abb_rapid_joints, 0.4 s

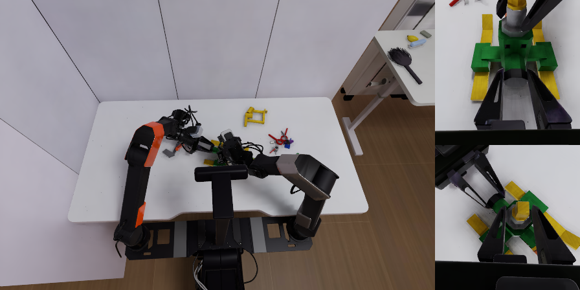R joints 52 103 -53 -14 -23 14, 316 -31 87, 73 35 -58, 43 -90 1, 31. L joints -24 132 -91 32 -67 75, 332 19 43, -28 -88 -38, -95 30 0, 29. Camera -144 24 921, 49 -3 -87, -5 -100 1
T_ROB_R: MoveAbsJ [52.1,102.7,-53.2,-13.5,-22.7,14.5], vmax, fine, tool0;
T_ROB_R: g_MoveTo 31.2;
T_ROB_L: MoveAbsJ [-23.9,131.8,-90.6,31.5,-66.9,75.5], vmax, fine, tool0;
T_ROB_L: g_MoveTo 28.9;

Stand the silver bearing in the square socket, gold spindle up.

T_ROB_R: MoveAbsJ [50.8,92.9,-48.6,-6.4,-21.9,14.8], vmax, fine, tool0;
T_ROB_R: g_MoveTo 31.3;
T_ROB_L: MoveAbsJ [-24.0,131.8,-90.6,31.5,-66.8,75.4], vmax, fine, tool0;
T_ROB_L: g_MoveTo 23.1;
